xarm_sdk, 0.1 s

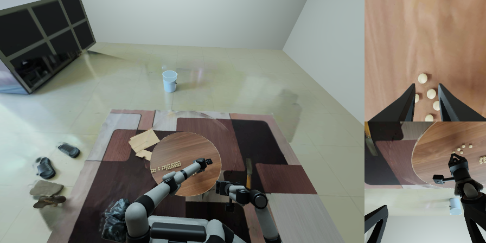R 278 -256 335, 57 -2 -82, 1 100 -2, 89. L 507 -136 44, 13 -11 -99, -92 -38 -8, 26. Camera -82 5 1218, 69 1 -72, 6 -100 4
right.set_servo_cartesian([277.8, -256.3, 335.0, -178.9, 35.1, 179.9])
right.set_gripper_position(842)
left.set_servo_cartesian([506.9, -136.0, 44.2, -175.1, -8.6, -68.6])
left.set_gripper_position(248)

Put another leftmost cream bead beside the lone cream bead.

right.set_gripper_position(840)
left.set_servo_cartesian([510.3, -100.8, 58.8, -174.3, -7.7, -68.2])
left.set_gripper_position(262)
